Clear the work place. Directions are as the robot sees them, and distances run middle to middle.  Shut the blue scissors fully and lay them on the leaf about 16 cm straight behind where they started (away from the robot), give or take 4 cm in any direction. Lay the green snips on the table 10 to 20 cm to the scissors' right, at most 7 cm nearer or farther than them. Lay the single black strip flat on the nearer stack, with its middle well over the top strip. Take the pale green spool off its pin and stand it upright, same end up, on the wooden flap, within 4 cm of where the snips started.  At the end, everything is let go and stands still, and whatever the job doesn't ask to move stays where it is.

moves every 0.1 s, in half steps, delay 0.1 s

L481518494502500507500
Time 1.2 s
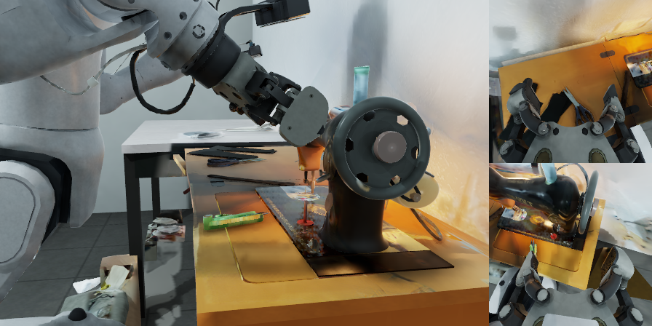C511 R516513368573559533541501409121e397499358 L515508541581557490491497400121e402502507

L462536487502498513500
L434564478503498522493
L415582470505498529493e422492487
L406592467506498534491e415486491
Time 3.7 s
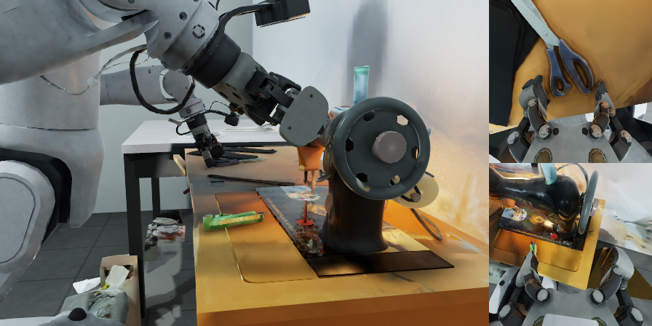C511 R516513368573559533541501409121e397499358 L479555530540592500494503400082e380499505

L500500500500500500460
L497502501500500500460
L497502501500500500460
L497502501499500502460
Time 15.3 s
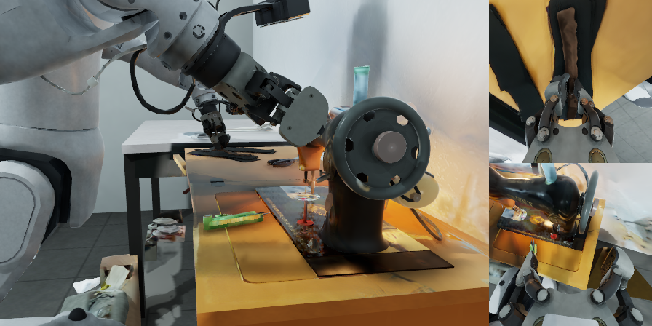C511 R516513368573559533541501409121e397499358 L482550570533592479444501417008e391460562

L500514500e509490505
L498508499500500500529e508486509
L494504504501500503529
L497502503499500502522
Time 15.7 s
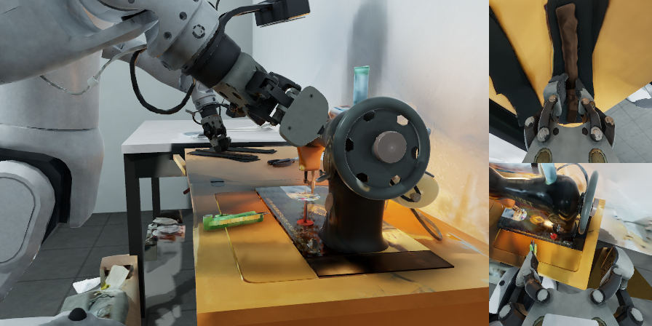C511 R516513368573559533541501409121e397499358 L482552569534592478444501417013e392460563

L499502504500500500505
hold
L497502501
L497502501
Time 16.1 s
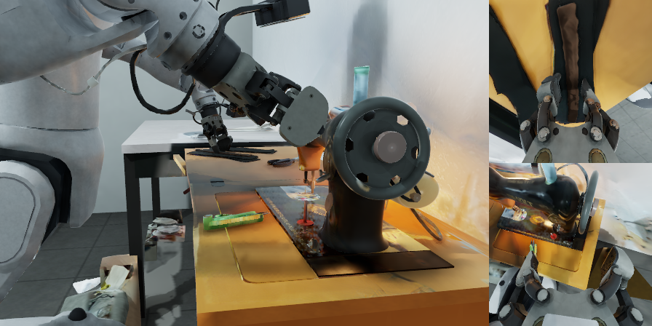C511 R516513368573559533541501409121e397499358 L482552570534592478444501417036e392460563

hold
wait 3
R487516519498500506493 L500476500
R474530540494500511493 L500452500
R453552571492498516482 L499428502
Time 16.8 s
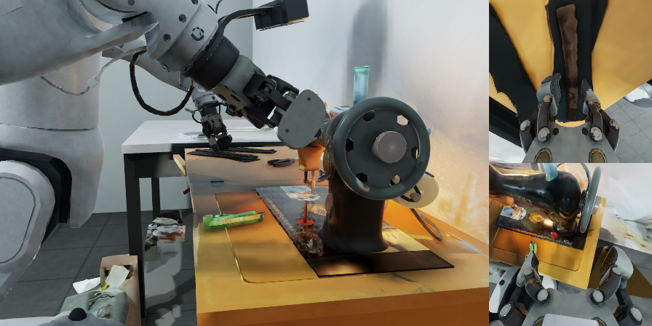C511 R514515370572562532540501408118e396499359 L482549570534591478445500417036e392457564

R441566588491498520486 L497420501
R435572603492498525479 L497428501
R434570605492498525486 L496444501e511410516
R436568603494496523479 L494472498e511440510
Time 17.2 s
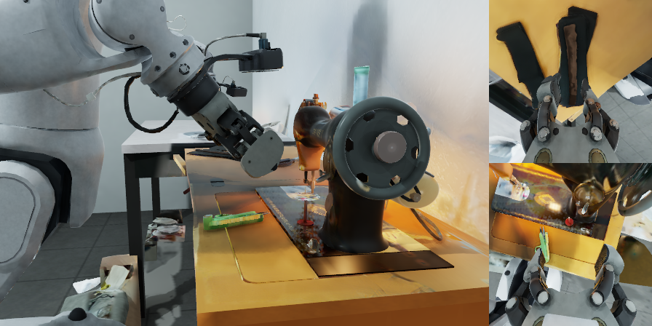C511 R504528385562574526540499408095e389497366 L483534570535591478445501416036e391444567

R435570601494496523486 L494496498
R448556580494498517486 L495506496
R460540563498498514493
R481520532499498508500
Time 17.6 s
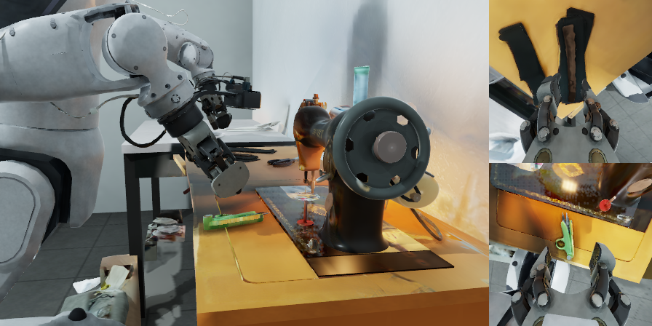C511 R493540402551583523541499409075e386496372 L482533570533592478444500417036e392437569

R494508513
hold
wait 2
R505522504497500503500
R509542505496498507500
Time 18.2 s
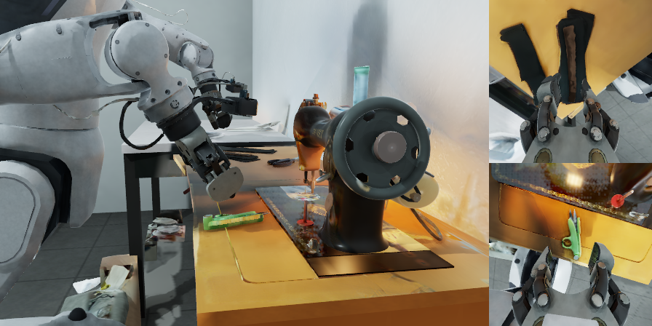C511 R491543404549585522542500409073e386496373 L482532570534592478444501417036e393437569

R510548508497498509500
R511542506496498507500
R509530505498498506500
R505520504
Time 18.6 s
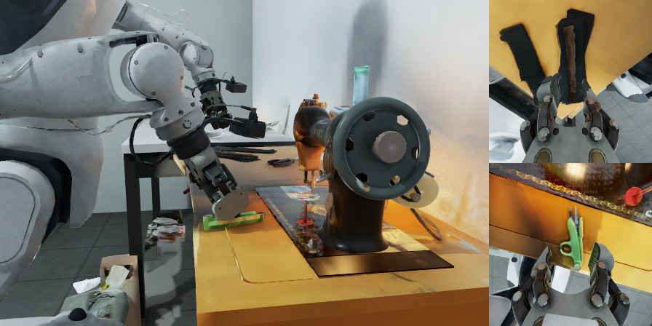C511 R493551405544588521543500410073e390499374 L482532570534592478444501417036e393437569

R504512501499500502500
R503510499
R503506499497500501460
R503502499497500501460
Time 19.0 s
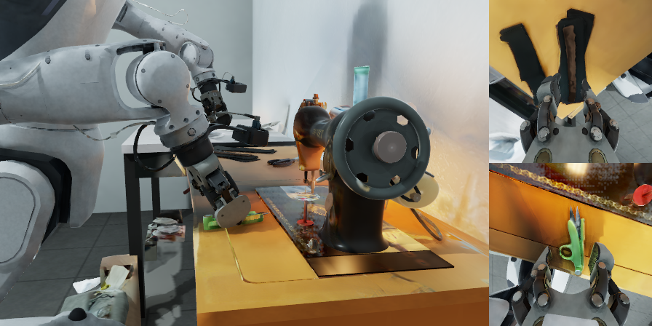C511 R493554405542588520543500410067e392500375 L482532570534592478444501417036e393437569

R502500501500500500460
R500500500500500500460
R500500500500502500460
R500500500500502500460
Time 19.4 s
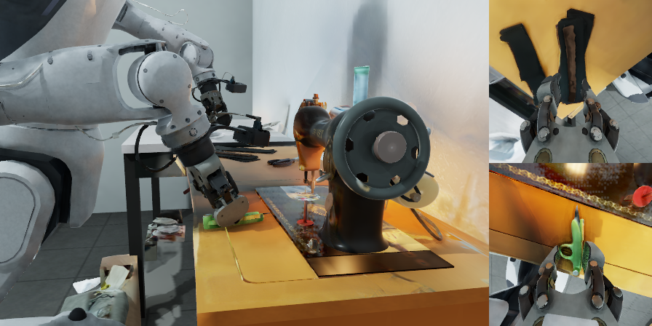C511 R494554405542589520543499410043e393500375 L482532570534592478444501417036e393437569

R500500500500500500460
R500482500
R500462500
R503452503
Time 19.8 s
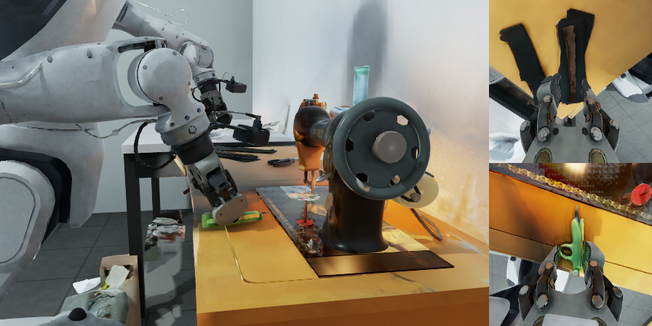C511 R493552405541589519543499410043e393500375 L482532570534592478444501417036e393437569

R503454503
R503472503
R503488503
R501498503
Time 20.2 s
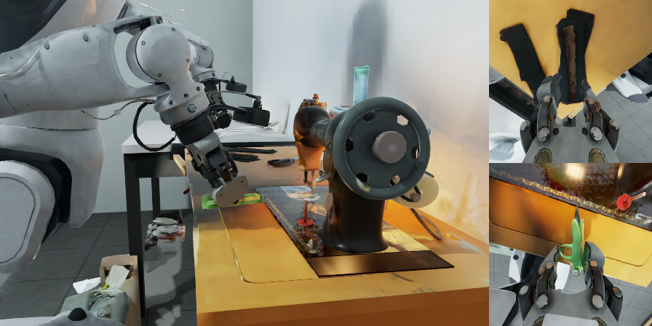C511 R494545405542589519543499410043e393500376 L482532570534592478444501417036e393437569

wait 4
R500496532500498500490
R499494561501494498490
R498494602503490499490
R497494623502488501490
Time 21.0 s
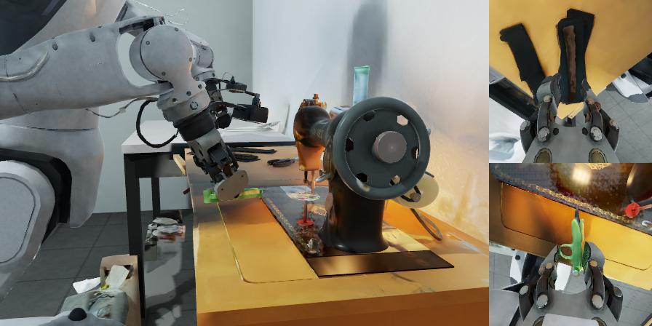C511 R493545413542588520545499411043e395501379 L482532570534592478444501417036e393437569

R500490641502486501490
R503492587503492499490e525508532 Le502498501
R502492589503492499490e527506534
R503498554e525508513 Le500500500
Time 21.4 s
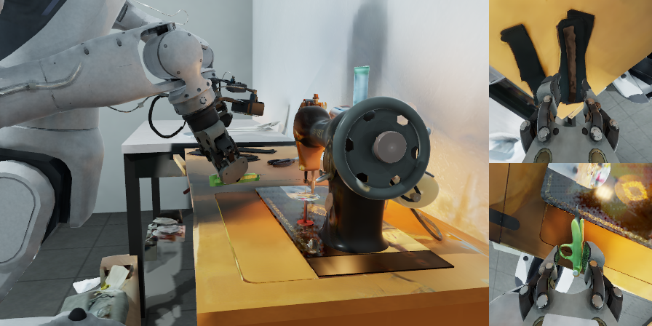C511 R493543433540588524551500414043e400503386 L482532570534592478444501417036e393436569

R499496534e524508491 Le500500500
R512500552500494500490
R511502550498494499490e536508512 Le500500500
R507496530e529508495 Le500500500
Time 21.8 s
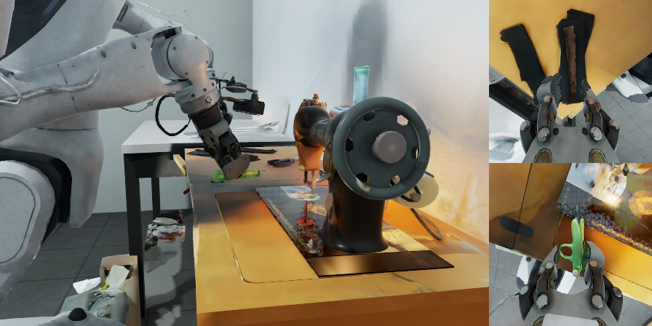C511 R494543445539588526555500416043e406504388 L482532570534592478444501417036e393436569

R512498552498494499490
R511502550498494499490e538506513 Le500500500
R528496581503492499490
R524500550e547502518 Le500500500
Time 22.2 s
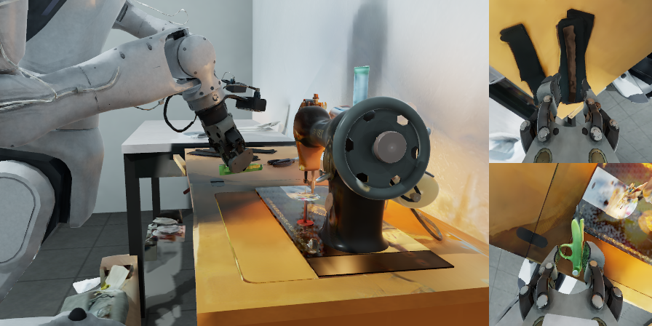C511 R497543455539588527558500418043e414505392 L482532570534592478444501417036e393436569

R533496580501492498490
R555502596499490497490
R575500617501486498490
R590498610503486499490
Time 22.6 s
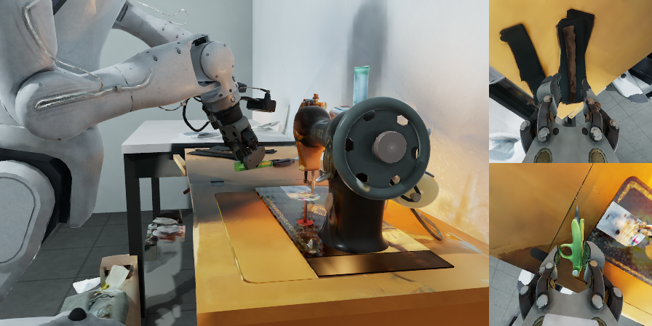C511 R503543469538588529562500421043e425504399 L482532570534592478444501417036e393436569

R597502602501488498490e627450555
R594506592501490498490e628438546
R595510582497490497490
R564522555498494499490
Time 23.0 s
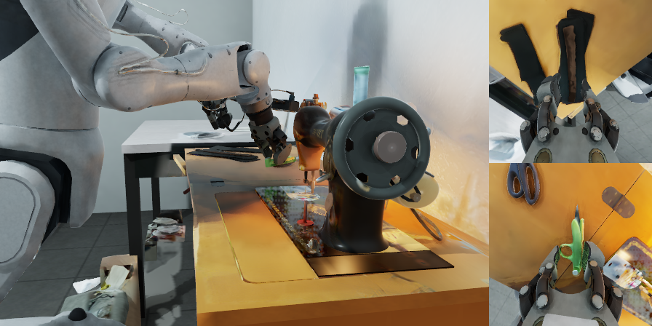C511 R522545492535587534570501428043e449494412 L482532570534592478444501417036e393436569

R536532533498496499490
R513538511e533478502
R504530501e526488492
R509518492
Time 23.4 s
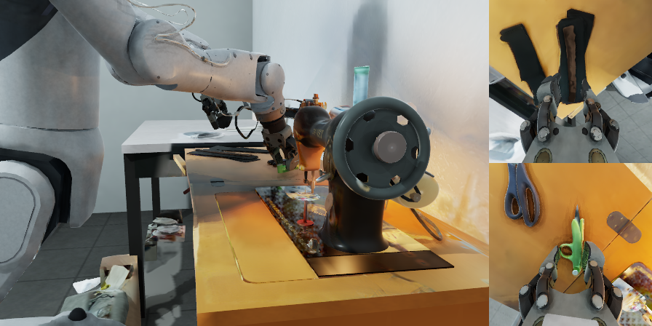C511 R528550499533587536571502430043e458485418 L482532570534592478444501417036e393436569

R505516491
R504508495500500500525
R501504496500500500525
R503502497500500500522
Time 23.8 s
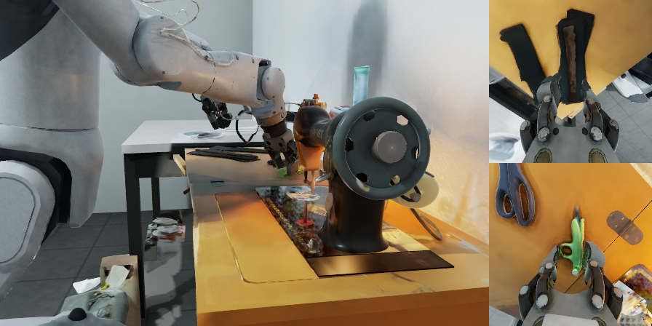C511 R529553499534587535572500430053e460485417 L482532570534592478444501417036e393436569

R503502497500502500505
R501504496
R501502496
hold
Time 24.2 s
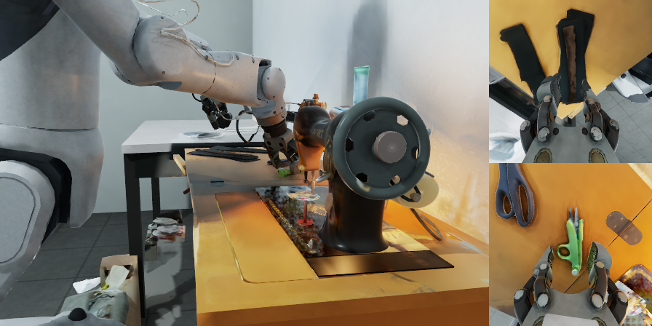C511 R529553499534587535572500430066e460485417 L482532570534592478444501417036e393436569

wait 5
R499474497
R496446494
R491406489506500494500
R485384482509500490500
R477378469515500486490e493544430
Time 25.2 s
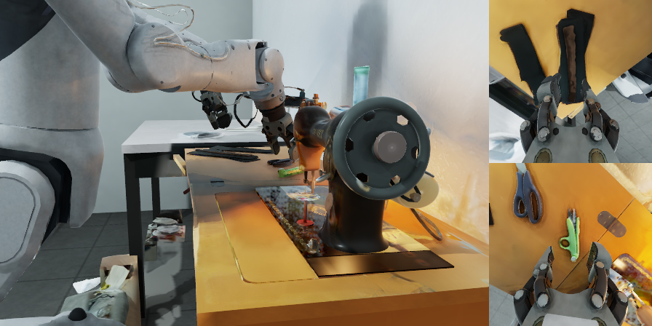C511 R527540496535586536571500429066e458489412 L482532570534592478444501417036e393436569

R471380461519500481489e495544418
R471388442518500477485
R470390437520500479491
R476398425519500481489
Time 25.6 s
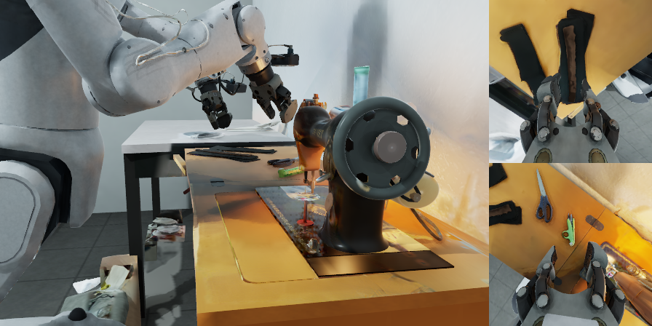C511 R522516488546576546570501429052e456497398 L482532570534592478444501417036e393436569

R482402414519502481493
R487418399516502484492
R490426391513502485495
R500444380511504487494
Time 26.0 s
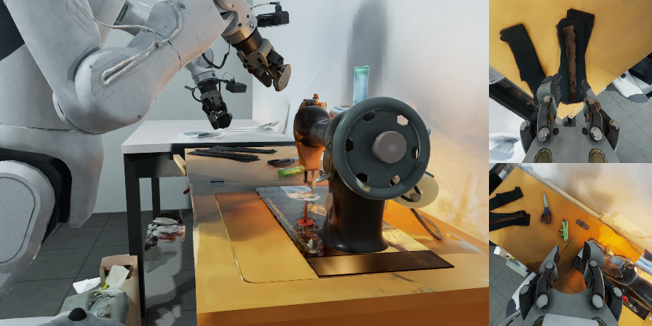C511 R519499473554565554570501429042e451502386 L482532570534592478444501417036e393436569

R501454374510502489500
R508472368507502492500e471496383
R513480365505504491500e467486377
R519490361503504492500
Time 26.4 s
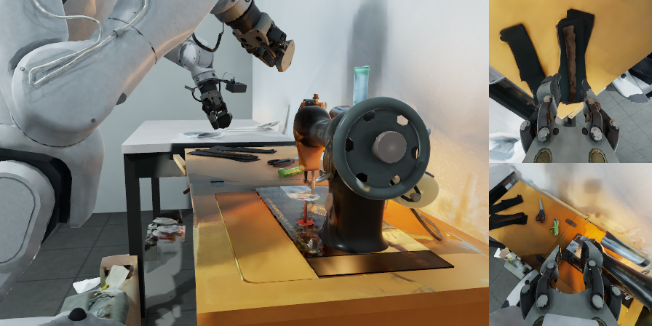C511 R518489450558556559570503428037e446503367 L482532570534592478444501417036e393436569

R519494361502504494500
R521496360501506496500
R519496361501504496500e434464413
R524500363502504494500e436464426
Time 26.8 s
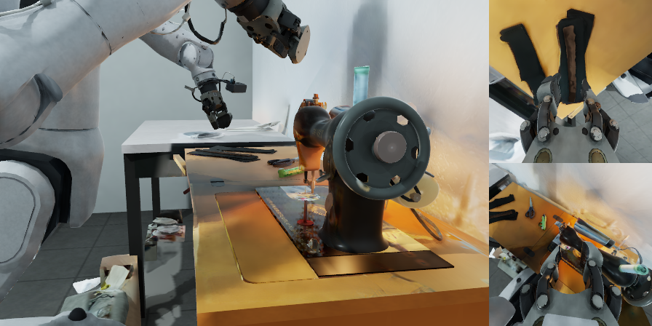C511 R522486420562551560569502428037e433499346 L482532570534592478444501417036e393436569

R531506361501506496500
R539514368503508499500
R546514374503510497500
R538514403503508497500
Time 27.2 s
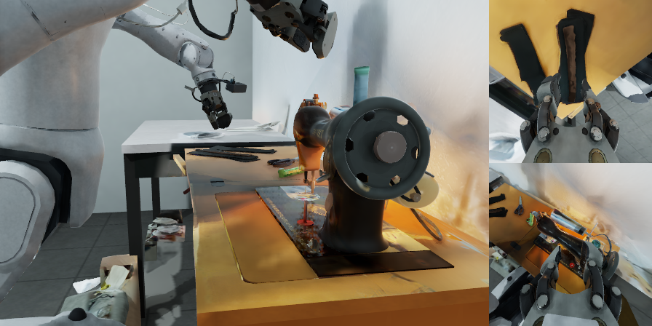C511 R529486394565547560567501426037e424494336 L482532570534592478444501417036e393436569

R530512430503506499500
R515508467
R506502487
hold
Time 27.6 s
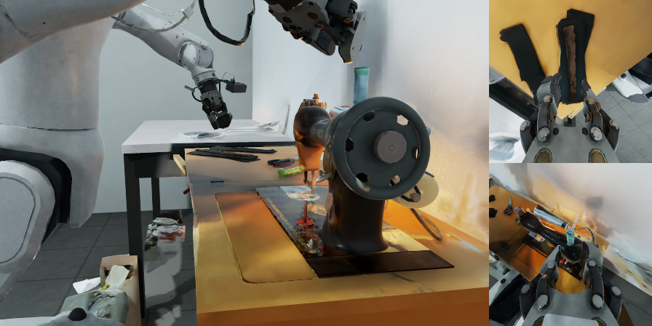C511 R533488382568546558564501423037e422493335 L482532570534592478444501417036e393436569

hold
R516516516
R532534530
R538542538
R536538537
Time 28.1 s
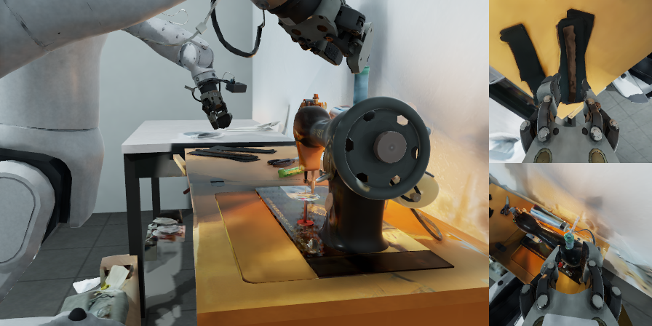C511 R538492385568546557564501423037e425494336 L482532570534592478444501417036e393436569

R526528530
R518520521
R513512513
R508508509
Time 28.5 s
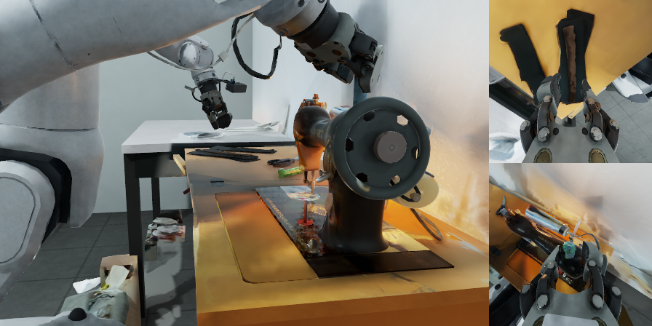C511 R542498390568546558565501424037e429495339 L482532570534592478444501417036e393436569

R504502508500498500495
R503500505500498500495
R501500503500498500494
R499502502500500500494
